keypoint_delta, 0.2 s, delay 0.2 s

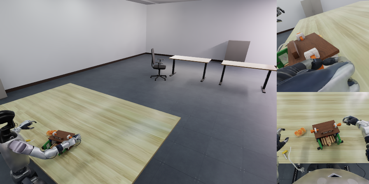R -613 964 1136, -76 20 61, 65 26 72, 0, tips -8 88 128, -4 102 127, -12 81 87, -26 81 86, -39 85 77. L -1022 894 1208, 62 61 49, 23 -75 62, 41, tips 0 70 136, 0 126 135, 12 82 88, 27 82 88, 40 85 79. Camera 1109, 0 41 91, 100 0 0

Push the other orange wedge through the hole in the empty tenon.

R498539490509450520509454518i500500500m500500500r500500500 L500500500501497503499503497t500501500i500499500m500500500r500500500l500500500
